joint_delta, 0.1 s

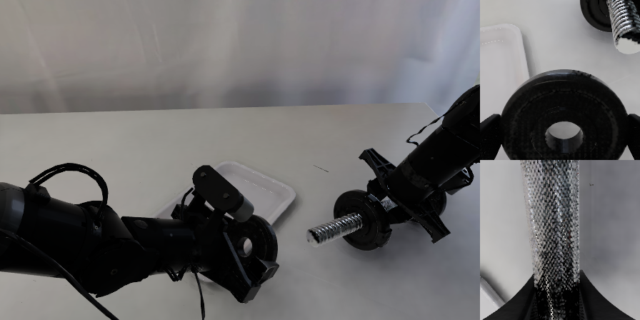R joints -4 108 -59 33 43 35, 358 -254 56, 18 29 -94, -85 -44 -30, 25. L joints -56 100 -44 1 -14 -5, 279 -37 88, 48 -61 -63, -79 -61 -1, 95. Camera -10 -43 462, 79 2 -61, 0 -100 -4

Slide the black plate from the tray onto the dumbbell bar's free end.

R500500500500500500475 L458512551491275503459
